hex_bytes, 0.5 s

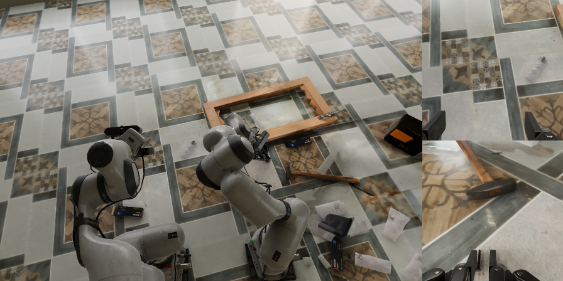R 298 1230 570, 65 64 -42, -54 0 -84, 19. L -320 858 433, -5 88 47, 100 0 10, 89. Camera 1244, -2 87 49, 100 2 0

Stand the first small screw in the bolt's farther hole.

82D7F27C7800800800C7F800800800800800800000
